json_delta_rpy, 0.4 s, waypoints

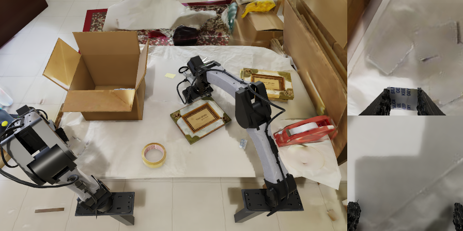R 484 -58 14, 22 13 -97, 50 -87 0, 89. L 210 514 47, 9 8 -99, 58 -81 -2, 26. Camera -162 49 844, 55 0 -84, -2 -100 -1

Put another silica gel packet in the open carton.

{"right": {"position": {"x": -30.4, "y": -19.4, "z": 10.0}, "rotation": {"roll": -1.5, "pitch": 2.5, "yaw": -6.2}, "grip": 0.96}, "left": {"position": {"x": 20.2, "y": 9.6, "z": 110.0}, "rotation": {"roll": -2.2, "pitch": -4.5, "yaw": 9.6}, "grip": 0.20}}
